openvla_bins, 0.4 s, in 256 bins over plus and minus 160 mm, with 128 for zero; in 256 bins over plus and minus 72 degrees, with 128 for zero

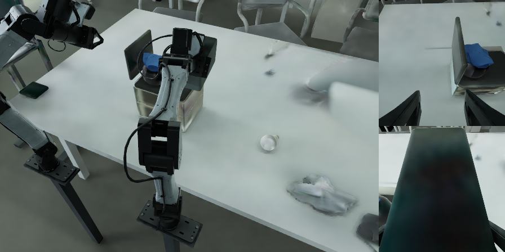R 18 -222 965, 26 -23 94, 94 28 -20, 85. L -323 -297 926, 36 -15 92, 90 32 -30, 49. Camera 906, 0 -68 -74

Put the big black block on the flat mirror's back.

96 118 146 129 128 128 114 128 128 128 128 128 128 129
